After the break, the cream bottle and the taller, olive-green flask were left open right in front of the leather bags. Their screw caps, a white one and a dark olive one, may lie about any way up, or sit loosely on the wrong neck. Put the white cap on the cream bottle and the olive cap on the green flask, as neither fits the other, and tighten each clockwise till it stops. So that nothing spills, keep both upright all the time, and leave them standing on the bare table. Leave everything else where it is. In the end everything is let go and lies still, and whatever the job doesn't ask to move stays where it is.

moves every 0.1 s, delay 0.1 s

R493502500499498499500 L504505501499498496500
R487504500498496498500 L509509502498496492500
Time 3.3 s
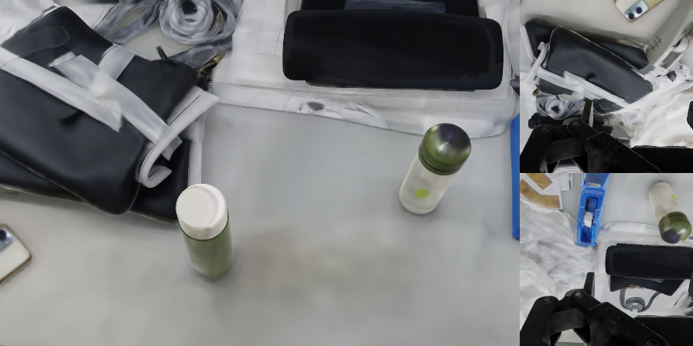C565 R592645328498588547400500496087e584598178 L412645314498589545400500495088e433597166

R467510499496489495500 L521522505493490480500
R451516498494483492500 L533533508490485470500
R432522497492477489500 L545546512484480461500
R421526496490472488500 L553554515479476455500
R416527496488470487500 L558558517473474453500
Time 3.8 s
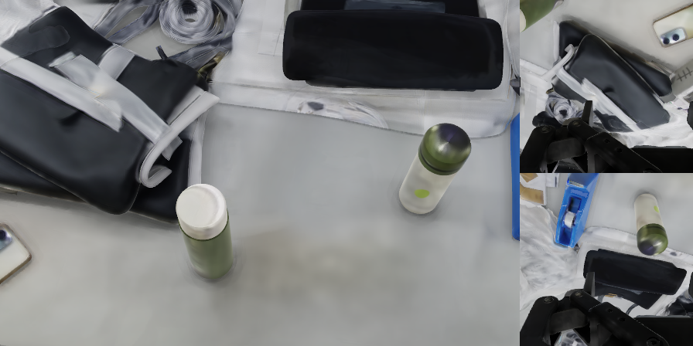C565 R573650327498591541404509475087e589594182 L423657315523591535409533474088e429590176

R414528496487468488500 L558559519469474453500
R413526499487468489500 L556558522464475456500
R412525501487467490500 L554556524461476459500
R411524503486467491500 L552556526456478462500
R410525505486467492500 L552556527452481465500
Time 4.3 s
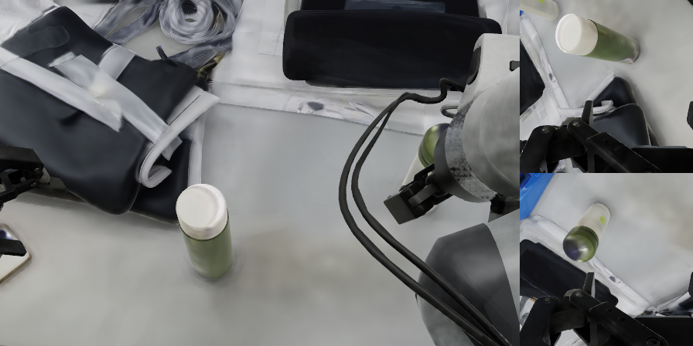C565 R544660324499596529421517442087e593584197 L444677318563577515448555435088e421577202

R408526506486467493500 L550557529449486468500
R407527507486466494500 L548559531448489471500
R405527507486466495500 L541555530454493477500
R405527507486466496500 L534551528460496481500
R409526507487468498500 L523537523472498488500
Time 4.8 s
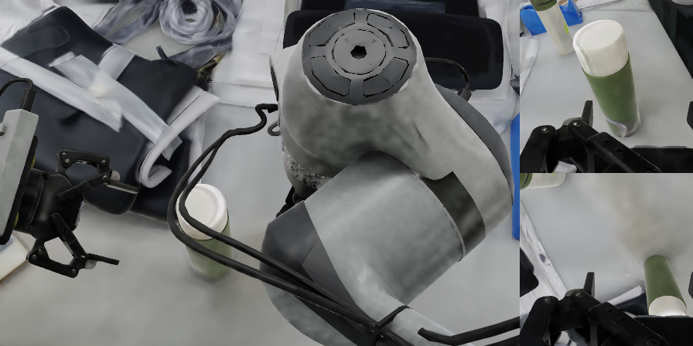C565 R512671323500599515454513412087e584573223 L464696322588545490479518404088e426575250

R414524506487470498500 L514522519482499492500
R431519506489476499500 L508507515491500495500
R446513505491481499500 L504496512496499497500
R468505504493488499500 L503492509
R483498502495493500500 L503491507
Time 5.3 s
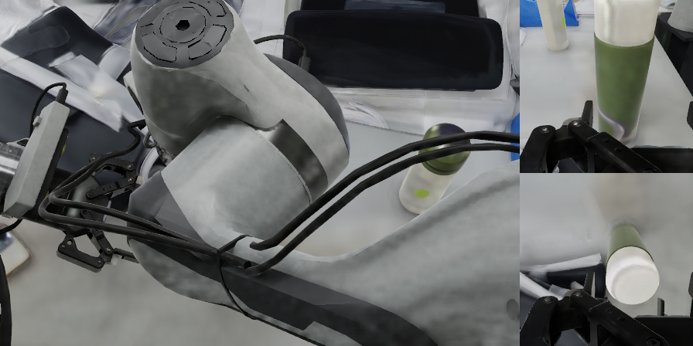C565 R486680324500600503484503401087e570573246 L468706326592536482481500402088e432585272

R493494501497496500500 L503491506
R497493499498498500500 L503491506
R499493498 L502493505
R499494497 L501495503
R499495497 L501496501
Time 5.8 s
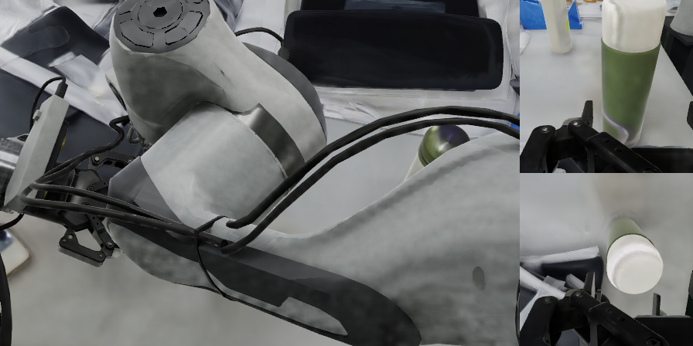C565 R483680325500600501488501401087e567573250 L468704327592535482481500402088e432585272

R499496498 L500497500
R500498499 L500498499
hold
hold
hold
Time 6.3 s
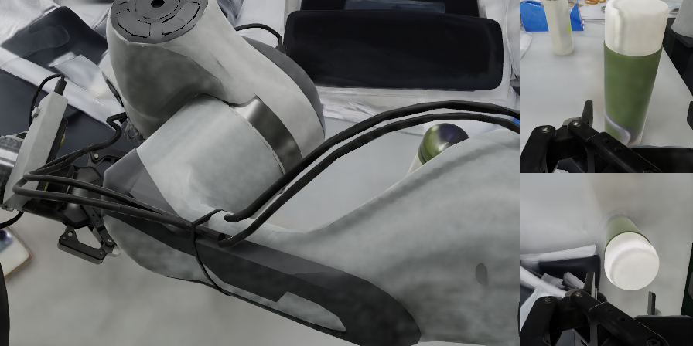C565 R483679325500600500488500401087e567573250 L469703328592534483482500402088e432585271

L500501498
L500501498
L500501498
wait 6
R501505500 L504501500
R501509500 L508503499
R500522501 L520507498
R499533503 L530511497
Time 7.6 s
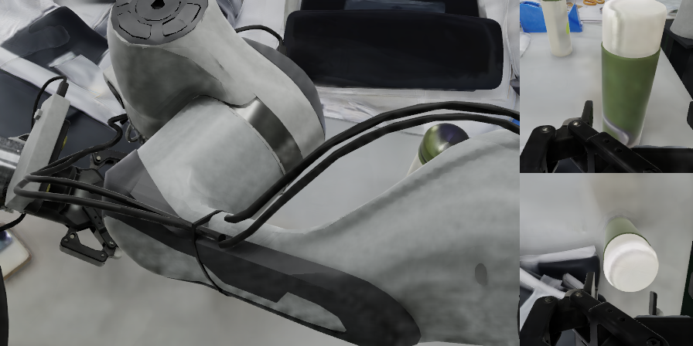C565 R483680324501600499488500401087e567574250 L470703327593533482481499402088e432585271

R497541505 L538515496
R495544507 L542518495
R496536507 L535517496
R496525508 L526515497
R497514508 L514512500
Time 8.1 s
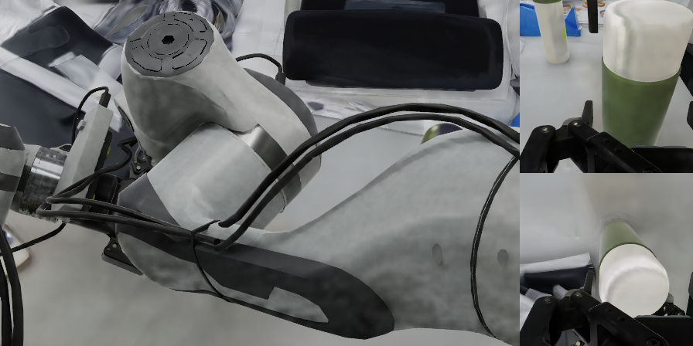C565 R483692324500600497488497401087e565575254 L483706325593532482482499402088e435585271

R498507508503500500500 L506510502
R499504508503500500500 L502509503
R499504508503500500500 L501509502
R499504508503500500500 L501508502
R499504508503500500500 L502508501
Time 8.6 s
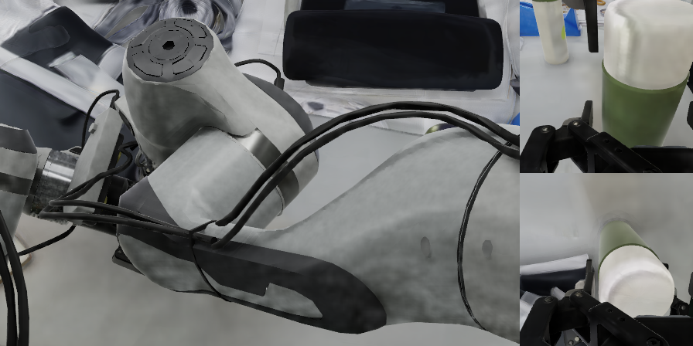C565 R483694324500600497489497401087e564575255 L485707325593533483482499402088e436585271

R499504507503500500460 L502506501501501501460
R500504505502501500460 L501505501500501501460
R500504503501501500460 L500503501500501500460
R501502501501501500460 L499501502500500500460
R501497500501501500460 L498500502500500500460
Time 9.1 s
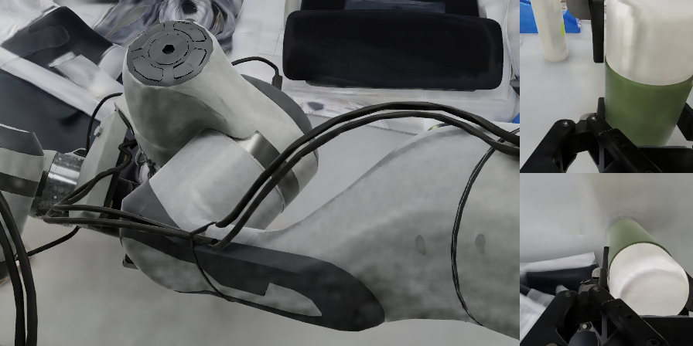C565 R482695326500600499489499401063e563576256 L486709325592534483482500402065e437586272

R501494500500501500460 L499500501500501500460
R501483500500501500460 L499500501500501500460
R501473500500501500460 L499500501500501500460
R505460500
R511450499
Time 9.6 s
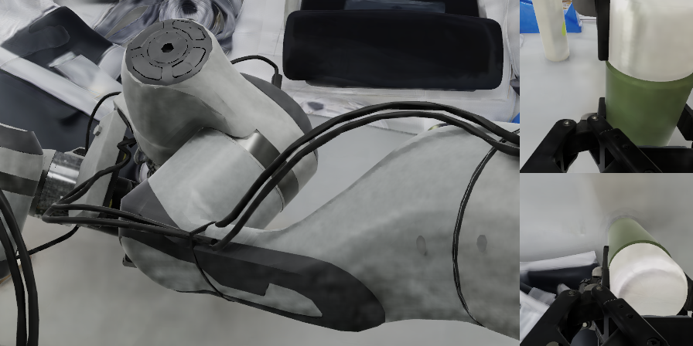C565 R482693326500600500489500401061e564575255 L486709325592534483482500402065e437586272

R524448497
R536451494 L500500498
R548467490 L500500498
R557481486497498500490 L500500498
R562503484497498501490 L500500498
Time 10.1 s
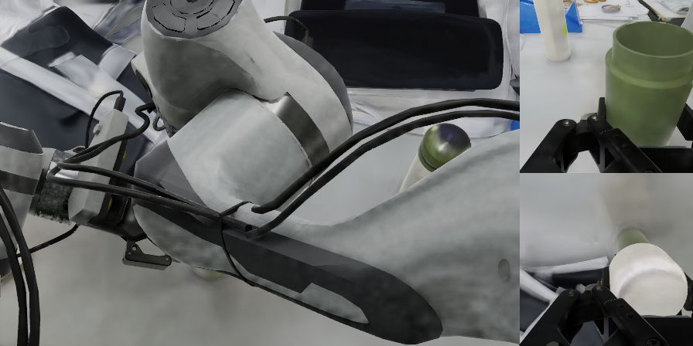C565 R491679329501600502486503401061e570573248 L486709326592534483482500402064e437586272

R564517482497497501490 L500500498
R562536483498497502490 L500500498
R558549484498498503490 L500500498
R555563485499498503490 L500500498
R552572487499498503490 L500500498
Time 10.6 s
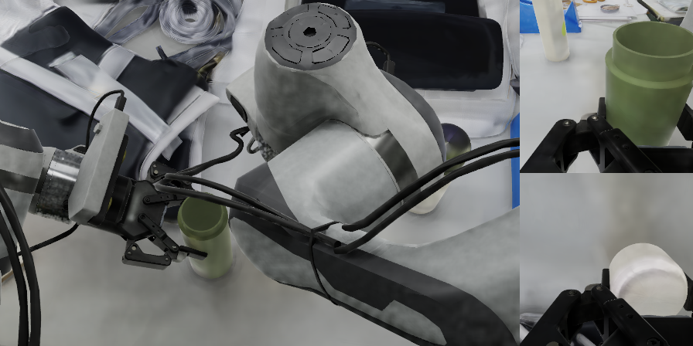C565 R514691327503600501487501401061e576572242 L486709325592534482481500402064e437586272

R546578489499498503490 L500500498
R542583492499498503490
R533580495499498502490
R526576498499497501490
R515562501499497500490
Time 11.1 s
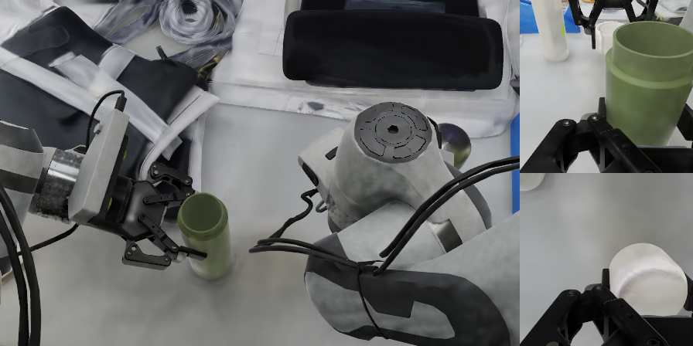C565 R531721323500600501486501401061e573573252 L486709325592534482481500402064e437586272

R508550503
R503533505
R500521506
R500500500500500500490 L500500500
R500500500
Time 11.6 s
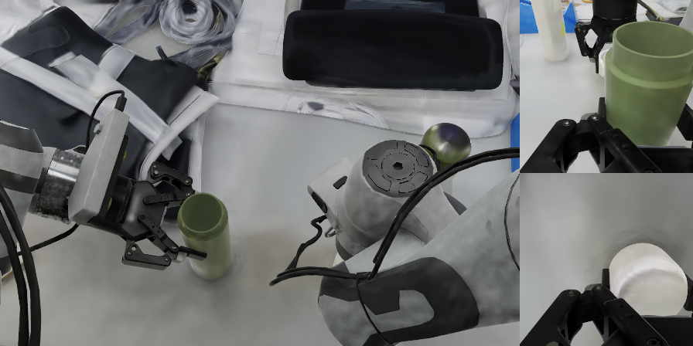C565 R534735321500600500488500401061e568577265 L486709325592534482481500402064e437586272

R500496501
R500495502
R500495502
R500496502
R500497502
R500498501
R500500501
R500501501
R500502501
R500502501500500500526
R500503501500500500526
R500496501500500500526
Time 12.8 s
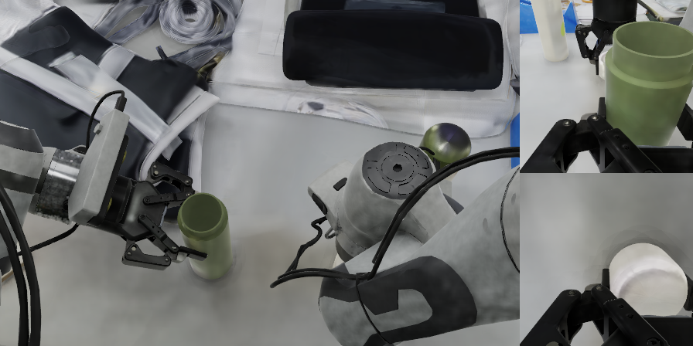C565 R534736321500600500488500401064e568577265 L486709325592534482481500402064e437586272

R500490500500500500520
R501472502500498500511
R503454503500497500500
R510433508499489500500
R517417513499482500500
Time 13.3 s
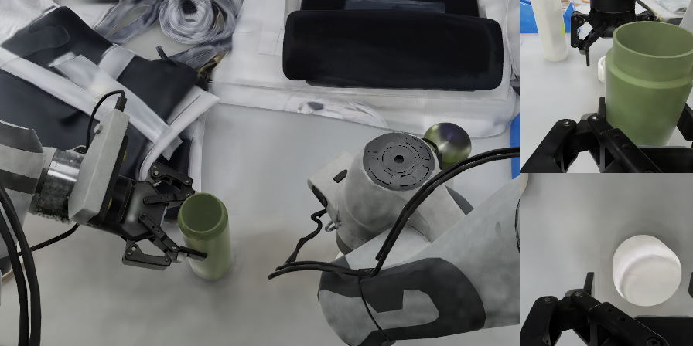C565 R535728323501600501490501401087e571575258 L486709325592534482481500402064e437586272

R527410521499473500500
R534408527499466501500
R539417532498459502500
R540426536498455502500
R540444538497452502500
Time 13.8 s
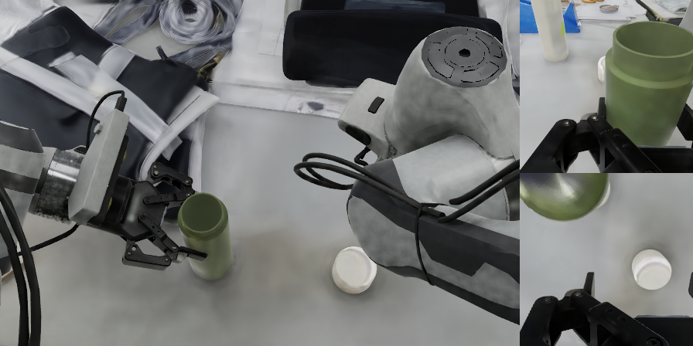C565 R546698335501600502525502403087e581571240 L486709325592534482481500402064e437586272

R540457541497451501500
R536474538497455500500
R532486535497459499500
R521496526496469499500
R513503519496477498500
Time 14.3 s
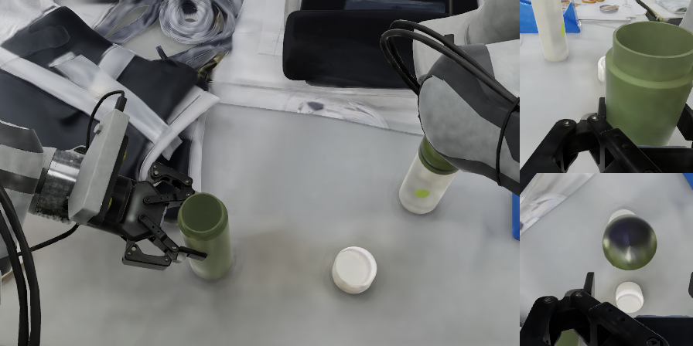C565 R561683348499600503571503429087e585571238 L486709325592534482481500402064e437586272

R505505511496485499500
R501505506497491499500
R499503503497494499500
R499502502497495500500
R499502501497495500500
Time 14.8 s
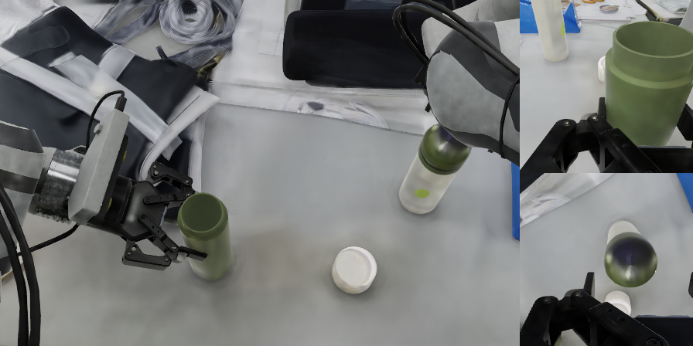C565 R563683352500600503579502438087e584571242 L486709325592534482481500402064e437586272

R499502501497496500500
R498502501497497500500
R498502501
R497501501
R497501500
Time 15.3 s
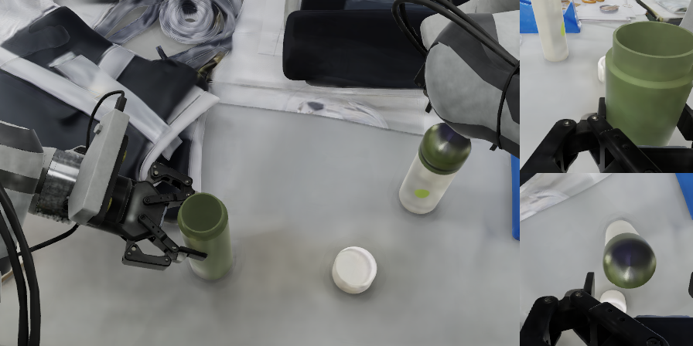C565 R564684352501600500581499441087e584572243 L486709325592534482481500402064e437586272

R497500499
R498499499
R499499499
hold
R499499499
R499499499
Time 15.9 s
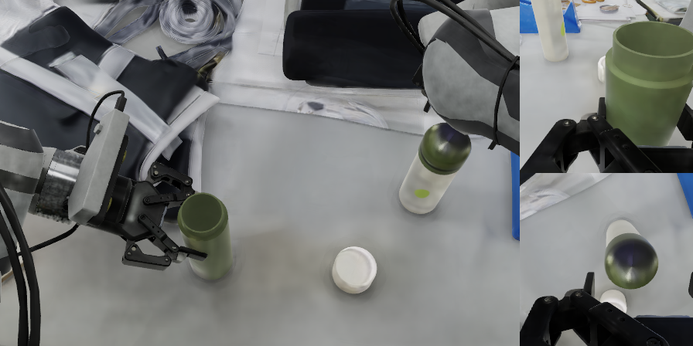C565 R563684353500600499581499442087e584572244 L486709325592534482481500402064e437586272

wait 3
R500504499
R499508499
R499521498
R498534498
R498543500502500500500
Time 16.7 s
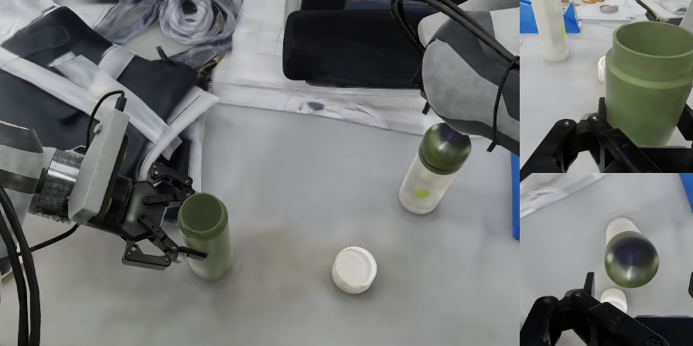C565 R563685352500600499581499441087e583572245 L486709325592534482481500402064e437586272

R497547501
R498538502
R498528502
R499516503
R499509503
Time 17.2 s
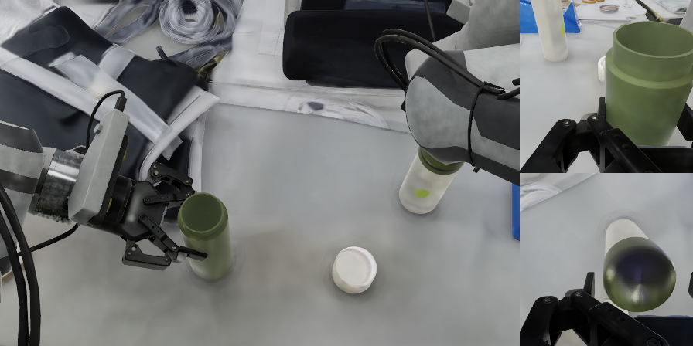C565 R562698351500600498581499441087e581572251 L486709325592534482481500402064e437586272

R499505503
R499505502
R500505501
R500504500
R500503500500499500460
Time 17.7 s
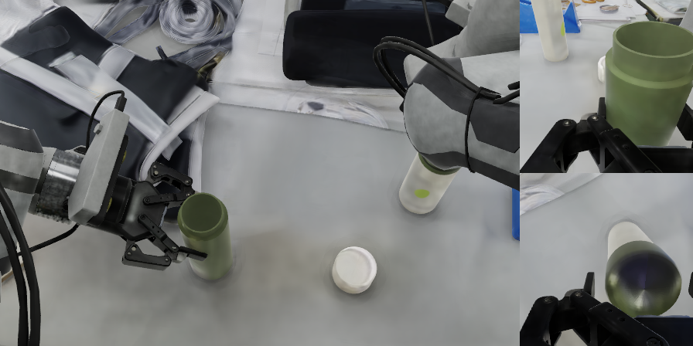C565 R562699352500600500581500441087e581572251 L486709325592534482481500402064e437586272

R500501500500499500460
R500501501500500500460
R500500501500500500460
R500497500500500500460
R500494500500500500460
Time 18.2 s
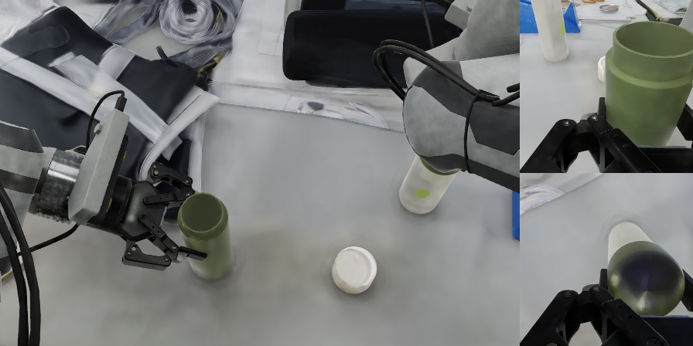C565 R562700352500600501581501442064e581572251 L486709325592534482481500402064e437586272

R500483500500500500460
R499473500
R491459496500499500490
R482448492499498500490
R462442484499496499490
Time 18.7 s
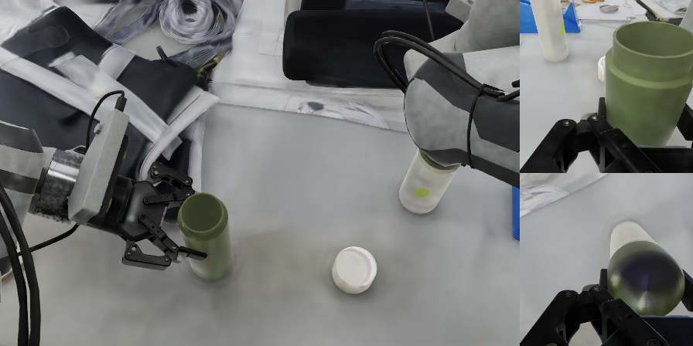C565 R561695352499600501582501443064e581572249 L486709325592534482481500402064e437586272

R446442478500494499490
R432448471500494498490
R425455467499493498490
R424464466499494498490
R424471468499494498490
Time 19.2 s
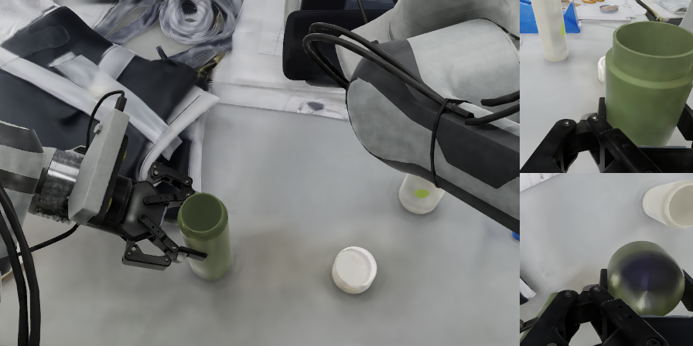C565 R537678345498600502588502453064e582571241 L486709325592534482481500402064e437586272

R425480470498494498490
R425486471498494498490
R424496473498494498490
R422505474498494497490
R426515477498495497490
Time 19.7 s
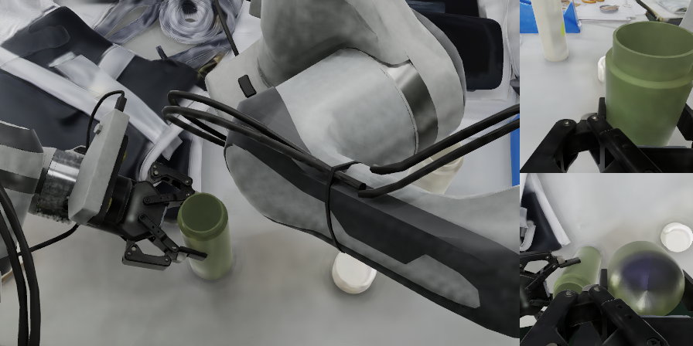C565 R507673333497600502594503465064e578572241 L486709325592534482481500402064e437586272

R429523481498496497490
R444528489499498498490
R458531495500499499490
R476525502
R488518505
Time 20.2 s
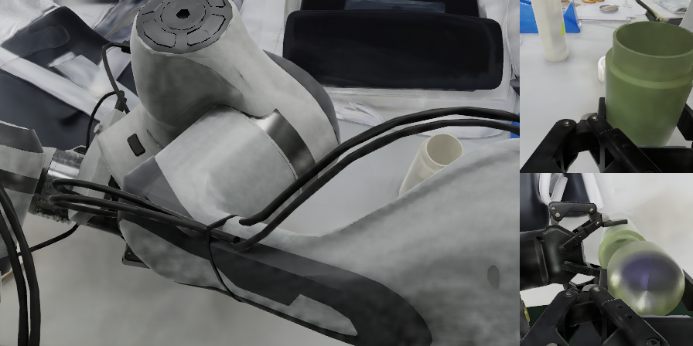C565 R484683324498600500597502474064e569573249 L486709325592534482481500402064e437586272

R495507506501503498490
R497499506501503498490
R497495505502503498490
R498494505502503499490
R499495504502503498490
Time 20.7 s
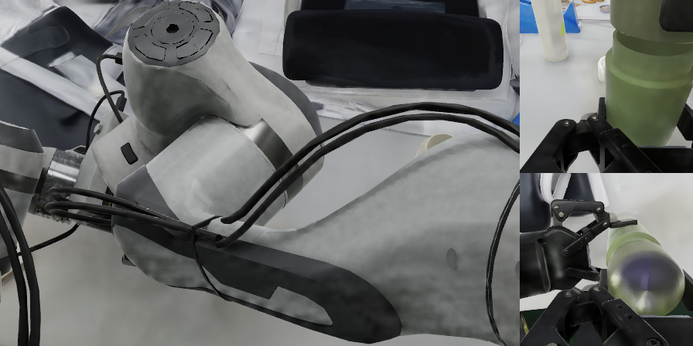C565 R483687325498600499597501474064e566574252 L486709325592534482481500402064e437586272

R499496504501503498490
R500496503501502498490
R501498502
R502499501
R503500501
